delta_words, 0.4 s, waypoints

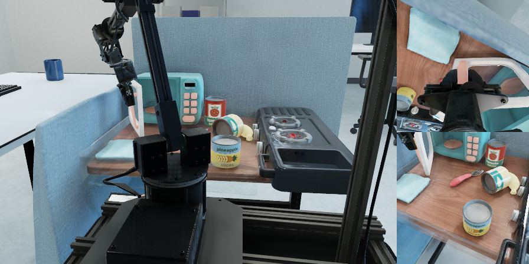R -177 193 785, 23 97 9, -35 0 94, 19. Camera 302, 0 34 94, 100 0 0

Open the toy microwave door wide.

R left 20 up 1 near 3 cw 6 close 19
